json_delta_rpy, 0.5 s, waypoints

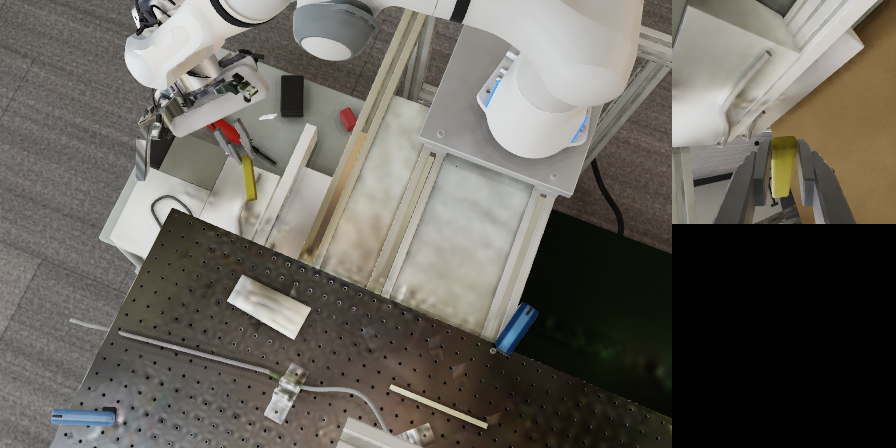R 465 181 177, -66 38 -65, -69 -64 33, 19. Camera 67 625 1659, 12 -25 -96, -91 -42 0

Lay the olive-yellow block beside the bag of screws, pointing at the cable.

{"arm": {"position": {"x": -120.9, "y": 49.7, "z": 166.8}, "rotation": {"roll": 0.0, "pitch": -9.7, "yaw": -14.3}, "grip": 0.00}}
